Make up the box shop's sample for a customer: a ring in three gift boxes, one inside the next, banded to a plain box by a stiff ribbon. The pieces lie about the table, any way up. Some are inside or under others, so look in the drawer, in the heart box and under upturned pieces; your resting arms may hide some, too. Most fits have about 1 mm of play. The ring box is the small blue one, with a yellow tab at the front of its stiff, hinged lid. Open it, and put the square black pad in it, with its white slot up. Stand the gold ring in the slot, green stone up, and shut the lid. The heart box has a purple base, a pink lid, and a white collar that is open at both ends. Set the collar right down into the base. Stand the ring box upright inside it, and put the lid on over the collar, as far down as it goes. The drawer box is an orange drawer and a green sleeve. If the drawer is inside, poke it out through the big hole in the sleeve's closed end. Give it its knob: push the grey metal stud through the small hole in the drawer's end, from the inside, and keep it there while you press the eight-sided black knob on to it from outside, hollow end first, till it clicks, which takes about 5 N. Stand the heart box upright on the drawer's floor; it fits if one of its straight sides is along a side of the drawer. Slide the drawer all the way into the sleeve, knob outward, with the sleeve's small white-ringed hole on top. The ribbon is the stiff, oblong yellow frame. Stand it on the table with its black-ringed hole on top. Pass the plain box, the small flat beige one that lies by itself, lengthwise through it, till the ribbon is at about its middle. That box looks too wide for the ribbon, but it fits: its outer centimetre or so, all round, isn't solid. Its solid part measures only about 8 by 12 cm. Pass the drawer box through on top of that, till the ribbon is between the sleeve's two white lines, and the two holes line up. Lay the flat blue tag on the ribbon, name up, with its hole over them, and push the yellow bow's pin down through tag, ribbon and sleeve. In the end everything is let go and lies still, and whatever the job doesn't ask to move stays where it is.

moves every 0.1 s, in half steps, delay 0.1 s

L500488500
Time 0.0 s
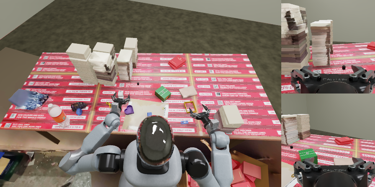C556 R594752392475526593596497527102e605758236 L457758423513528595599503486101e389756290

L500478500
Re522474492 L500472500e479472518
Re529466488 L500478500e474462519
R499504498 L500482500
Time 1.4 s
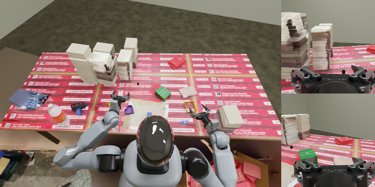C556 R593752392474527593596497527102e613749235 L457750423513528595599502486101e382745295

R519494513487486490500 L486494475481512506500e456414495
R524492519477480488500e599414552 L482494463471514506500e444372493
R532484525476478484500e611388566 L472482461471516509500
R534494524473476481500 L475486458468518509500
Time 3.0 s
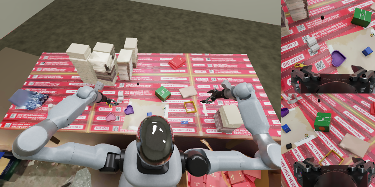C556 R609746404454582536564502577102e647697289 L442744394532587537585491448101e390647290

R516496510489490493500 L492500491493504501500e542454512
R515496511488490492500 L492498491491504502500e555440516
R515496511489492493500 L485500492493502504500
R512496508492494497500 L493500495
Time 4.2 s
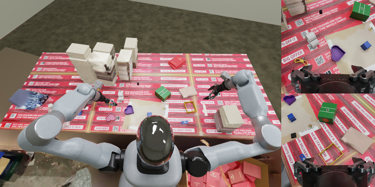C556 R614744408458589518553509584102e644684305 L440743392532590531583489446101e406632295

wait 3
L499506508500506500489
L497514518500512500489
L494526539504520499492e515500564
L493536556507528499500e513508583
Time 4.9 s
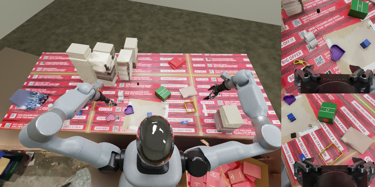C556 R614744408458589518553509584102e644684305 L440746394535589528579488440092e405633299

L487528537503518503500
L491524542503518500500
L494532552507528499500
L491530545506520500500
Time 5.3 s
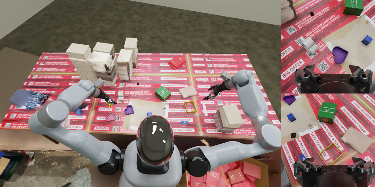C556 R614744408458589518553508584102e644684305 L438753403539589524567490427091e406635312

L491526547506520500500
L494534555507530499500
L489530543504522499500
L489526549506520500500
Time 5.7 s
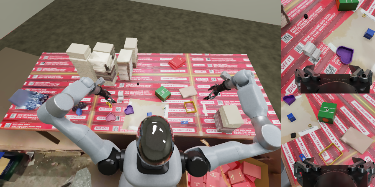C556 R614744408458589518553508584102e644684305 L437760412543588519553492415091e405643326

L492532559508528501500
L491530545506520500500
L489526549506520500500
L491530555506528500500
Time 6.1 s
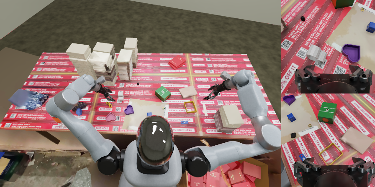C556 R614744408458589518553508584102e644684305 L436767422547587514536496407091e407652338

L489530546506522500500
L489518546507516502500
L491518539506516500500
L494518534504516502500
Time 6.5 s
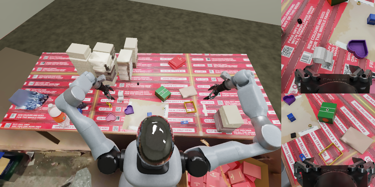C556 R614744408458589518553508584102e644684305 L435774430549587509521498402091e409660348

L492514531504512502500
L496508527503510500500
L496506517
L496504514503504500500
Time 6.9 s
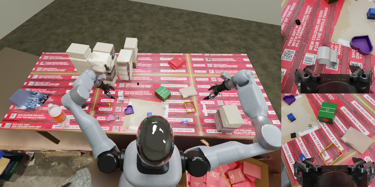C556 R614744408458589518553508584102e644684305 L434776434549587506514499401091e411666353

L499504514503506500500
L496508514503506500500
L497506515503506500500
L496506514503506500500
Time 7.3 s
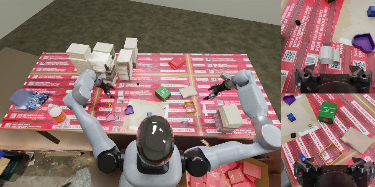C556 R614744408458589518553508584102e644684305 L434778436550587505510500401091e412668355

L499502511
L498498507
L500498503
hold
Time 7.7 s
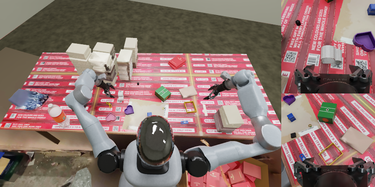C556 R614744408458589518553508584102e644684305 L434779438550587505508501400091e413670356

hold
L506510500
L514520498
L523536496
L524542498
L523538499
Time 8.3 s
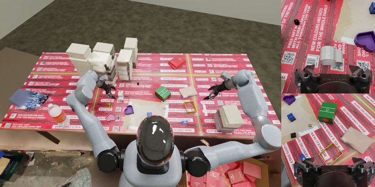C556 R614744408458589518553508584102e644684305 L437784438550587506508502400091e414672357

L520528502
L515522503
L511518501
L510514502
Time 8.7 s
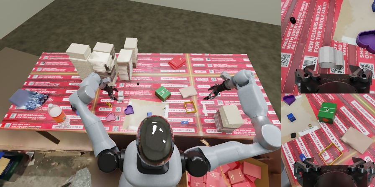C556 R614744408458589518553508584102e644684305 L440790438550587505508501400091e415674359

L511512504
L508510503
L505508503
L507508505
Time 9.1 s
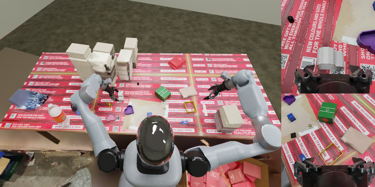C556 R614744408458589518553508584102e644684305 L442792438550587505508501400091e416676361

L507508502
L504504502
hold
hold
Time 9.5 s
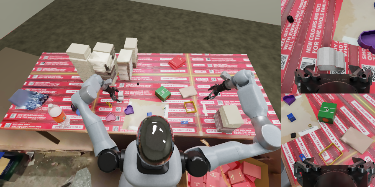C556 R614744408458589518553508584102e644684305 L443793438550587505508501400091e416676361

hold
L501500502499498498460
L501500502499498498460
L498500501498500501460
L497498500500500500460
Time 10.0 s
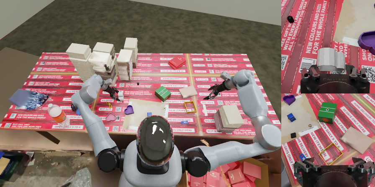C556 R614744408458589518553508584102e644684305 L443794438550586505509501400070e416677361

L498498501500500500460
L497500500500500500460
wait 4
L498488501
L498478501
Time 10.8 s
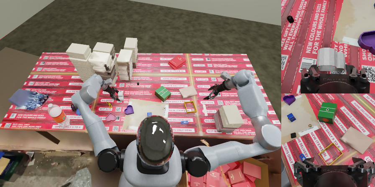C556 R614744408458589518553508584102e644684305 L443794438550586505508501400070e417676361

L500456500504504502490
L500446497508508503490
L506456495517516504490
L510474487521522503490
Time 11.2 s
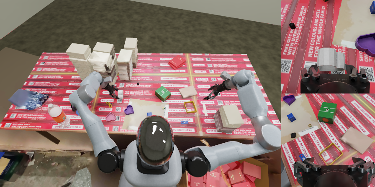C556 R614744408458589518553508584102e644684305 L443785438549587507503506400070e416670358

L512488480522526505490
L510490481524528506490
L513490481522528505490
L514492483524528503490e481478474
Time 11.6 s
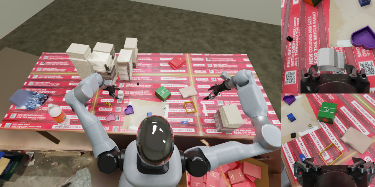C556 R614744408458589518553508584102e644684305 L445782436547587513484523404070e415663354

L514492483525528505490e473482471
L517490483524528503490
L520490483524528503490
L514492483525526505490
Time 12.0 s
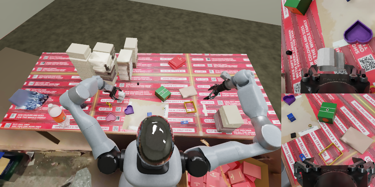C556 R614744408458589518553508584102e644684305 L448780434547586519463539416070e412659349

L513494481525526505490e459500467
L514494483524528503490e452508465
L517490486524528503490
L518488487525528505490
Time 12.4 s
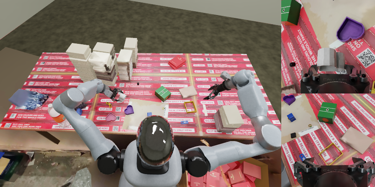C556 R614744408458589518553508584102e644684305 L451778431548584525443552436070e405659343

L517490486527528504490e467506470
L513494484524528503490e461512470
L517492486524526503490
L518488490527526504490
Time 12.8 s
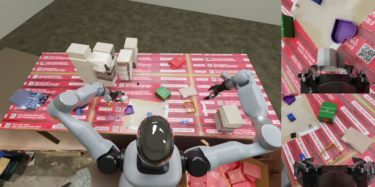C556 R614744408458589518553508584102e644684305 L454777429550581530430559459070e399660338

L517492486527528504490
L514494486525528505490
L515492487525528505490
L517490489525528502490
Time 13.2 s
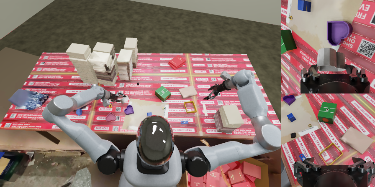C556 R614744408458589518553508584102e644684305 L456776426553578534422561483070e395662334

L515492487525526502490
L512492487525526505490
L514492486525528505490
L512494487527528504490
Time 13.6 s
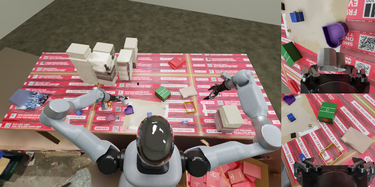C556 R614744408458589518553508584102e644684305 L460774423558573536420559511070e391664331

L512496487525526505490
L512496487525526505490e496500495
L514494488527528504490
L511498485525528505490
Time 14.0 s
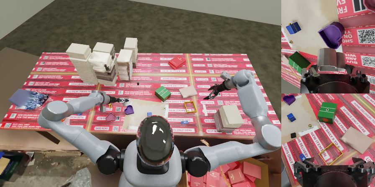C556 R614744408458589518553508584102e644684305 L463773420563568537423551538070e389665329

L511498485524528503490
L513500484522528505490
L510500487525526505490
L511498488525526505490
